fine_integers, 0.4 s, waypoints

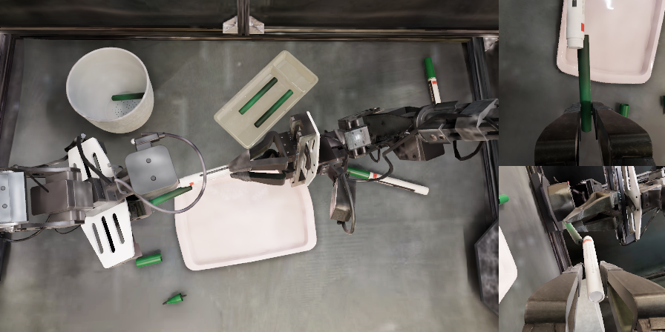R 138 6 128, -32 95 4, 25 5 97, 13. L 89 133 115, 12 -36 -93, -93 -38 2, 8. Camera -3 -5 703, 25 -1 -97, 1 -100 1
13800,597,12849,674,-19335,-19247,1270,8893,13264,11499,23864,-16011,4514,800

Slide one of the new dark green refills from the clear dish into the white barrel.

13697,616,12759,695,-19326,-19200,0,8732,13927,11351,24442,-14852,4437,0
